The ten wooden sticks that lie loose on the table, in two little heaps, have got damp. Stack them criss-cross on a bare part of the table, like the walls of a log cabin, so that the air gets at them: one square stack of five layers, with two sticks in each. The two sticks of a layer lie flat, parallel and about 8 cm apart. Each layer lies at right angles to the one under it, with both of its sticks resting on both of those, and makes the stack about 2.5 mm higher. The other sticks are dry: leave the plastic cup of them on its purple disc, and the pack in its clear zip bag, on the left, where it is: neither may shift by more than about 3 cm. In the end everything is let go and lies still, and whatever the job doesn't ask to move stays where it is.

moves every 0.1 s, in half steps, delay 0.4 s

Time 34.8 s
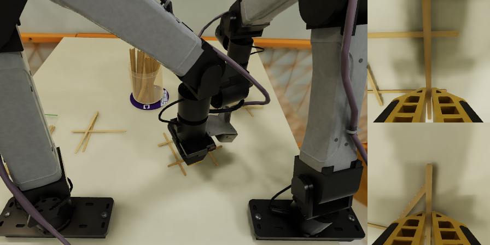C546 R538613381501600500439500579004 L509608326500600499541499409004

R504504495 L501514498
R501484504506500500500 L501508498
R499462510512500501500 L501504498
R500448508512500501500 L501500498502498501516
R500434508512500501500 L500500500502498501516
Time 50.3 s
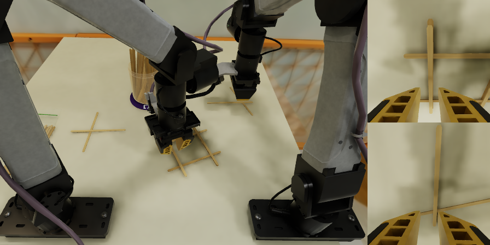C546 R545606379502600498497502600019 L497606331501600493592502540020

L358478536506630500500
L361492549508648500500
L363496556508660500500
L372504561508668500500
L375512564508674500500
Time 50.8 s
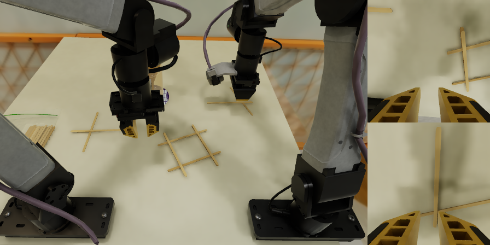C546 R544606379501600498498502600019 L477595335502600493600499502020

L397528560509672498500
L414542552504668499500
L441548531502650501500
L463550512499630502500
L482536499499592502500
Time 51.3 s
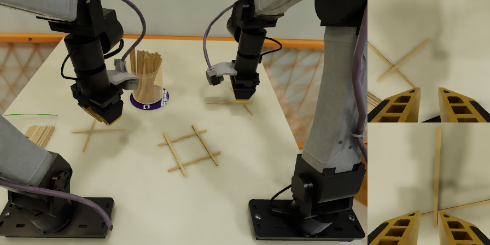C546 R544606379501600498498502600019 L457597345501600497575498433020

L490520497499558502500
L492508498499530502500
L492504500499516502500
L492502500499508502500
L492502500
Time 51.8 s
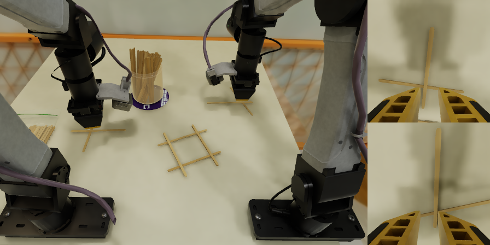C546 R544606379501600498498502600019 L451605349500600498515498401020

L492502500
L492500500
L492500500
L494500500
hold
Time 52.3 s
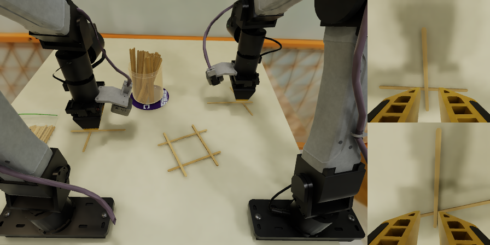C546 R544606379501600498498502600019 L451606349500600498508498400020

hold
hold
hold
R499502502 L502502501
R499506504500498500500 L502506501
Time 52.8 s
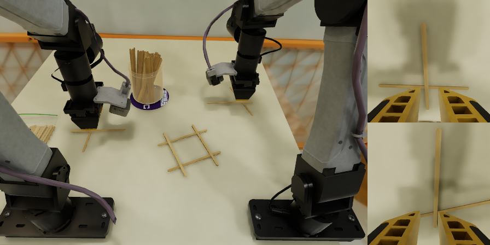C546 R544606379501600498498502600019 L449606349500600497508498400020

R498512506 L500512500
R500518508 L501518498
R500518506 L501522496
R499518504 L502522494
R500516500 L501520496
R501518496 L501518496
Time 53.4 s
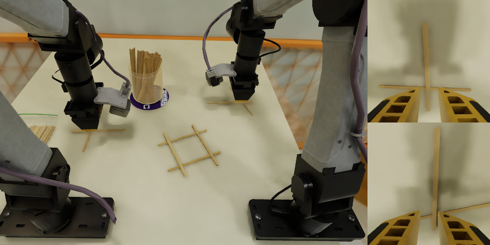C546 R544608380501600498498502600019 L449608350500600499508499400020

R502518492 L502516501
R503520490 L502516501
R503516490 L502512501
R503510490 L501506498
R503506490 L501504498
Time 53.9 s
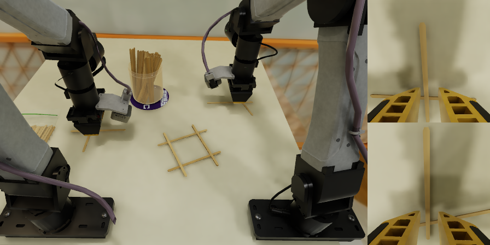C546 R543611381501600500498500600019 L449612349500600498508498400020

R503506490 L501504498
R503506490 L501504498
R503506490 L501504498
R502504492 L501504498
R502504492 L501504498
R502504492498498499486 L501504498498500499486
R502504492498498499486 L501504498498500499486
R503504490498498499494 L502504494498500499495
R503504490 L502504494
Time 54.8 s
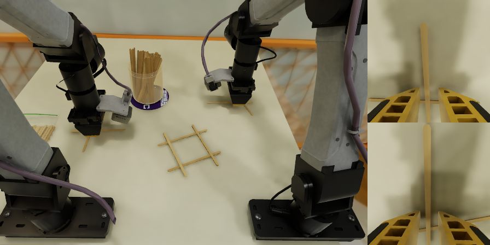C546 R543613381501600499498501600019 L449612350500600498508498400020

R503504490 L502504494
R503504490 L502504494
R503504490496498499507 L502504494
R503504490 L502504494
R503504490 L502504494
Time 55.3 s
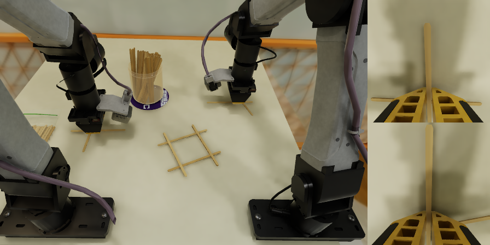C546 R543613381501600500497500600004 L449612350500600499508499400004

R503504490 L502504494
R503504490 L502504494
R503504490 L502504494
R503504490 L502504494
R503504490 L502504494
R501484498504500499500 L501492502504500499500
R500462506510500501500 L502478509511500499500
R501450504510500501500 L502466509511500499500
R500438508512500501500 L502454509511500499500
R501420511510500501500 L502434515511500499500
R501408511508500500500 L502420521511500499500
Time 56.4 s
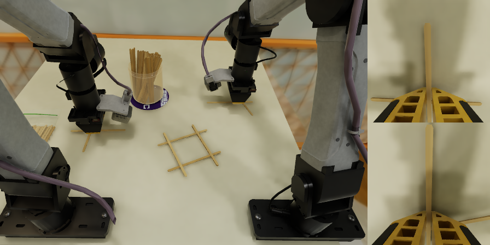C546 R543613381501600500497500600004 L449612350500600499508499400004

R509404527508500500500 L501408540515500498500
R515404542512500501500 L503404549515500498500
R523426548512500501500 L501422554515500498500
R530448546510500501500 L500442556515500498500
R527464537508500500500 L501460546513500499500
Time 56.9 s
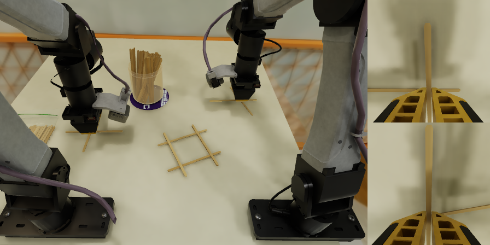C546 R544605378502600494496506600004 L449605346499600493508493401004

R518478526506500500500 L501472534509500498500
R510486517 L501476525509500498500
R508486517 L501474525511500499500
R508484517 L503474526511500499500
R510484517 L503474526511500499500
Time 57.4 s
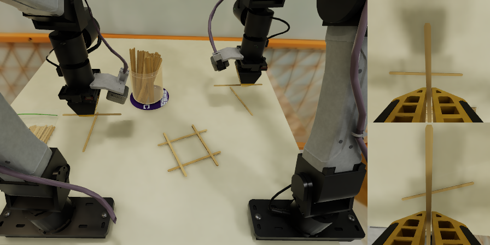C546 R547597382501600497495503600004 L449598350499600494508494401004

R508488515 L502480521511500499500
R508492509 L501486511506500500500
R503496503 L500490506
L500490506
L501494502
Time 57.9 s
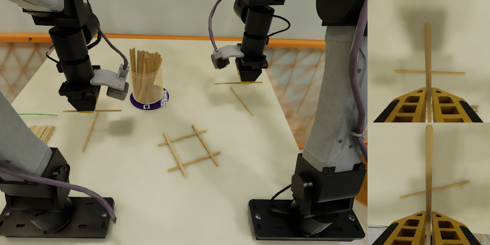C546 R547596384501600498495502600004 L449596353500600496508497400004

L502496501
hold
hold
hold
hold
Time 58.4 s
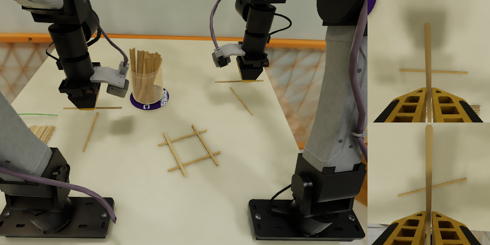C546 R548595384501600499495501600004 L449595354500600498508498400004

R485500485499496502500
R469500470499492502500
R435500437499486502500
R404496408501480502500
R379484392505476504500
R374478387507478506500
R379486386505482506500
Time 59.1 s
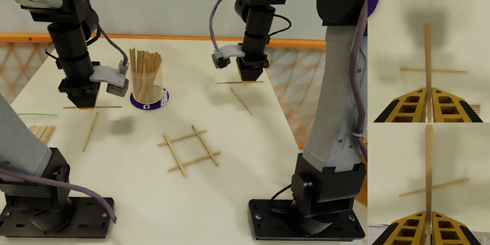C546 R545597381502600496492505600004 L449595354500600498508498400004

R383492387503484505500
R398508400502486507500
R413520412502488507500
R447536439500490506500
R472548459498492506500
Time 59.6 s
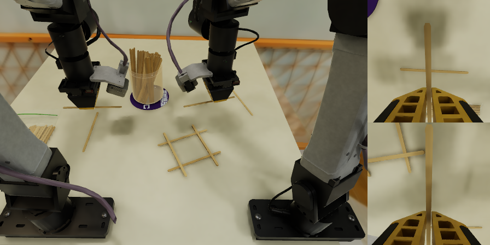C546 R520596359503600498470503595004 L449595354500600498508498400004

R493546473497494503500
R499540475494494500500
R498530477494494500500
R498524479494496500500
R498516479496496501500
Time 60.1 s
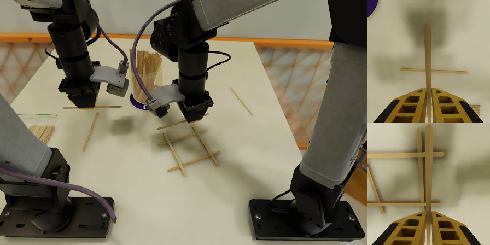C546 R508602350500600501461499592004 L449595354500600498508498400004

R498514479496496501500
R498514477494496500500
R498512479496496501500
R499510483
R499506489
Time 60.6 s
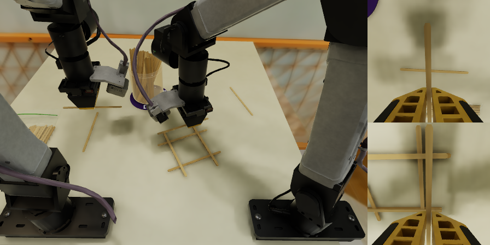C546 R508605350500600501460499592004 L449595354500600498508498400004

R499500496
hold
hold
hold
R498500501
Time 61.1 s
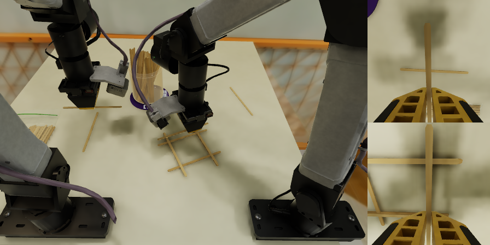C546 R508606347500600499459501591004 L449595354500600498508498400004

R498502501
R498506499
R501512498
R501514498
R502516499
R502520499
R503522497
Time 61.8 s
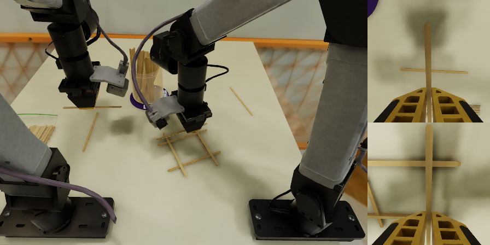C546 R508607347499600499459500591004 L449595354500600498508498400004

R503518497
R503512497
R502508499497500497516
R502508499497500497516
R502506499499500498509
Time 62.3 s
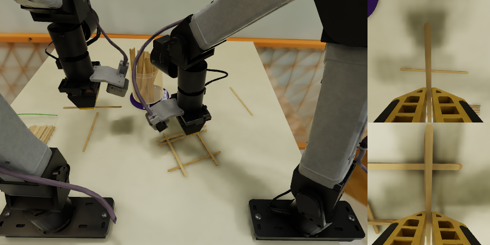C546 R507609347499600500458500591004 L449595354500600498508498400004

hold
hold
hold
hold
hold
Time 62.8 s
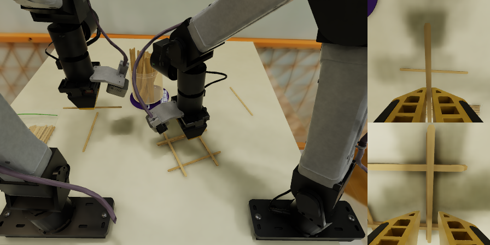C546 R508610347500600499458501591019 L449595354500600498508498400004

R496482505505500504500
R491464510510500509500
R495446511510500509500
R499428512510500509500
R524414532507514506500
R546406557507526506500
R579420585507556504500
R604438603507580504500
R617462607506602502500
R621476606504618499500
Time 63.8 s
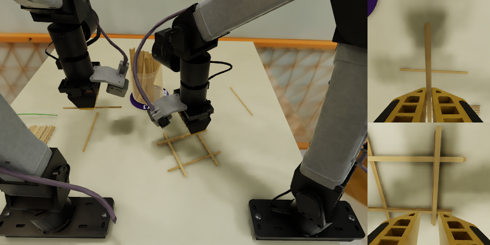C546 R512601348501600497463503593019 L449595354500600498508498400004

R615494598502628499500
R611508590501632498500
R593520575501630496500
R577528566503626497500
R547536545503612497500
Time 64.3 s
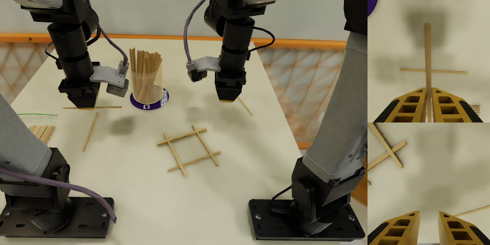C546 R535595368499600498525502597019 L449595354500600498508498400004

R529538529503600497500
R516528517503576497500
R514524508501556496500
R515518500499536498500
R515514498499522498500
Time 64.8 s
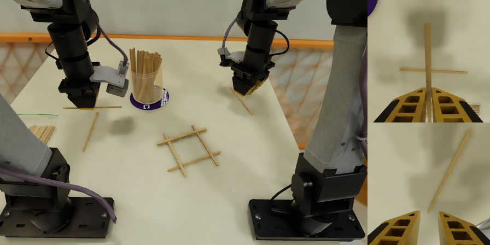C546 R548603379499600497583502556019 L449595354500600498508498400004

R515508500501514498500
R516506501501512496500
R515506500501510496500
R515504500501510496500
R512502501501506498500
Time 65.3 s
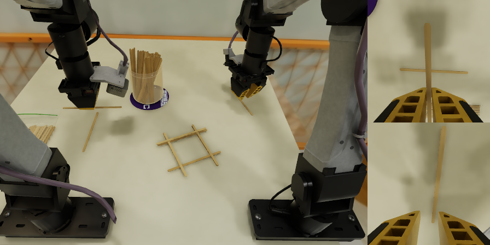C546 R548605379499600498592502538019 L449595354500600498508498400004

R510500501
R506500502
hold
hold
hold
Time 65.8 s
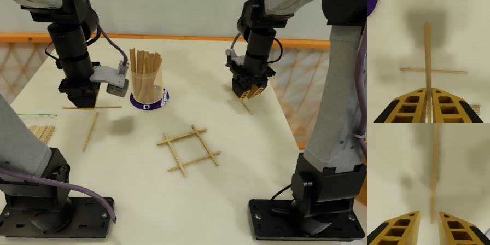C546 R549606379499600498594501535019 L449595354500600498509498400004

R500502500 L519500493500498500500
L540500484501494498500
R501506498 L582500468501490498500
R501510498 L613498456501484498500
R501514498 L643498445501476498500
R501518498 L655496439501466498500
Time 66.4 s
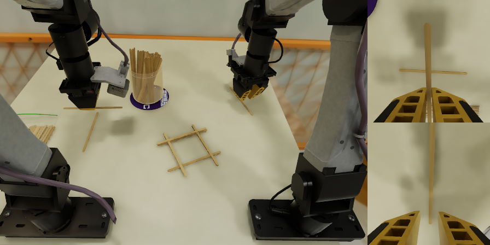C546 R550606379500600498594501534019 L452595353500600498508498400004

R501520498 L661498434499460498500
R501522496 L660496438499454498500
R501520496 L654500451499452498500
R501520496 L650504458501454496500
R501520498 L628518466501458496500
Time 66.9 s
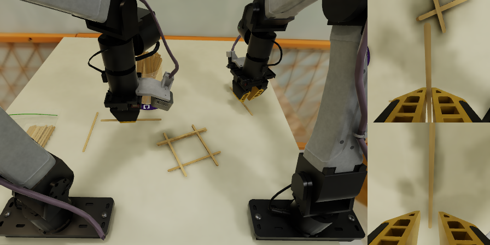C546 R550609380500600499594501534019 L481595340499600499510499400004

R501520498 L614530474503462497500
R501514496 L574544488501466498500
R501508496 L546550499501472498500
R501504498 L524542505501480498500
R501504498 L508538500499488502500
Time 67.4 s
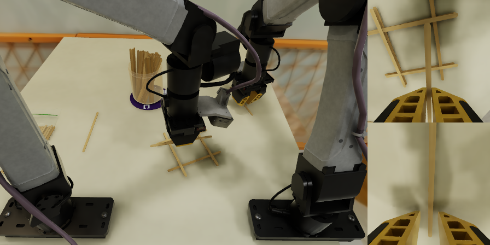C546 R550612380500600499594501534019 L508598328500600499529499404004

R501504498 L499534496498494506500
R501504498 L501528496
R501504498 L502522499
R501504498 L502518499
R501504498 L502518499
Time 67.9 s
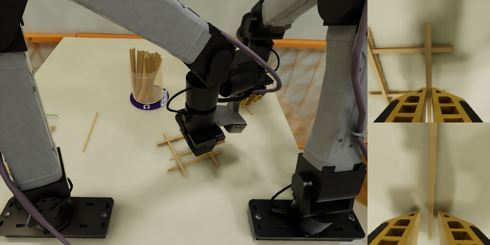C546 R550613379500600499594501534019 L513604328502600500541499409004

R501504498 L502518499
R501504498 L502518499
R501504498 L500514500
R501504498 L499506502
R501504498
R501504498
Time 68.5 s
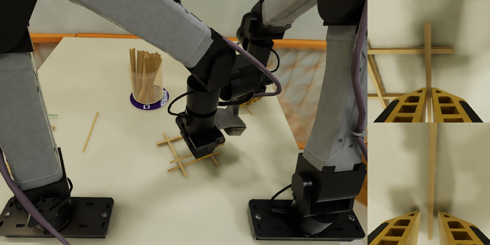C546 R550613379500600499594501534019 L513605328501600499541499409004

R501504498
R501504498498502499486 L500504500
R501504498498502499486 L500504500
R501504498498500499495 L501508498
R501504498 L498512499
R501504498 L498514499
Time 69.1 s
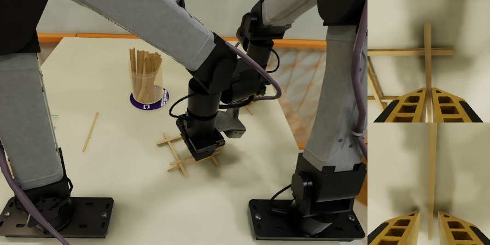C546 R550613379500600499594500534011 L513606328501600499541499409004

R499504498 L496516499
R499504498 L496516499
R501504498 L496516499
R501504498 L496510499
R501504498 L496504499
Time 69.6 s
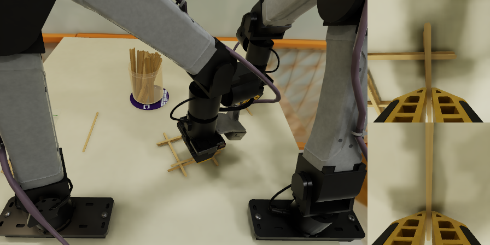C546 R550613380500600499594500534004 L514608328501600499541499409004

R498484506506500502500 L498500499500500500516
R499464512512500501500 L498500499500500500516
R499452512512500501500 L498500499500500500509
R497442510512500501500
R498426508510500503500 L505482504504500493500
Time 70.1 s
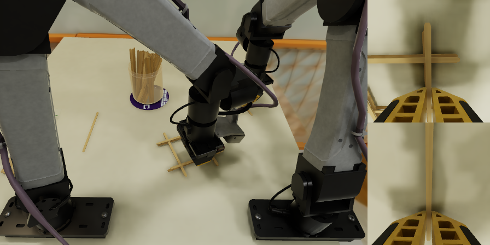C546 R550613380500600499594500534004 L514610328501600499541499409011

R497412510508500502500 L510464507508500488500
R496406520510500501500 L504442507508500488500
R496402528512500501500 L495420509508500488500
R495414526512500501500 L448412520504490493500
R495428524512500501500 L411410535504482495500
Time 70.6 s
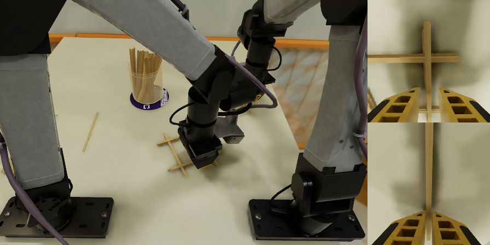C546 R550609376501600494594501534004 L513610328501600499541499409020

R496442522514500502500 L364430552503462497500
R496450522514500502500 L331454553502448501500
R496452522516500503500 L315480551498436501500
R496452522516500503500 L313490548498430501500
R496454522516500503500 L327496544500426500500
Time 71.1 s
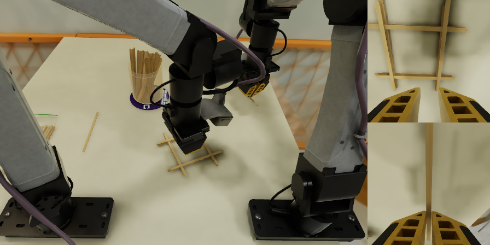C546 R550601377501600492594502534004 L500597332503600501551499414020

R496454520514500502500 L339500539502426501500
R495460517512500501500 L366510532502430501500
R497476512508500502500 L386520527502434501500
R497492503 L427536516500444500500
L457550504498448501500
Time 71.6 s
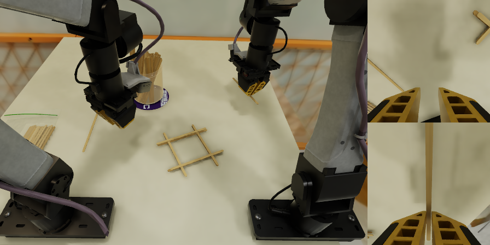C546 R550599378501600495594501534004 L461596342500600497590499457020

L482544497496462501500
L489532495498470499500
L493516496498480499500
L493508496500488500500
L494502500500492500500
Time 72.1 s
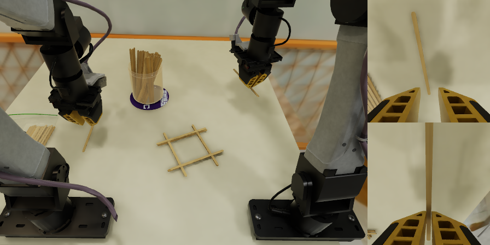C546 R550595380500600498594500534004 L446604347500600499600499493020

L494500500
L494500500
L494498500
L496498501
hold
